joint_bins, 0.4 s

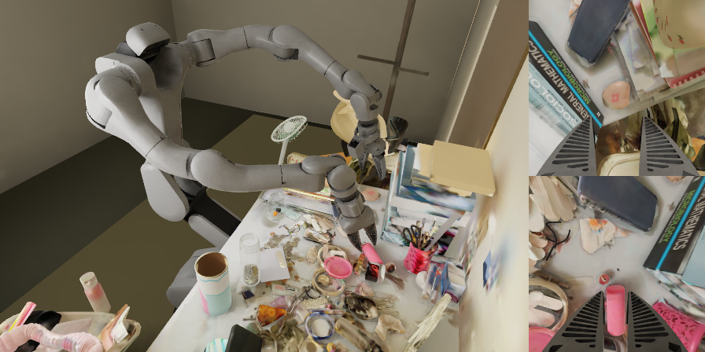R joints -34 -2 -37 -49 -62 5 67, 702 9 39, 36 21 -91, 77 47 42, 39. L joints -18 29 134 -61 -10 -2 -57, 681 325 117, 23 22 -95, -84 53 -8, 79. Camera 649 -800 815, -29 77 -57, 94 35 0

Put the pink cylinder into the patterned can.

134 130 120 143 134 129 118 86 128 128 128 128 128 128 128 168
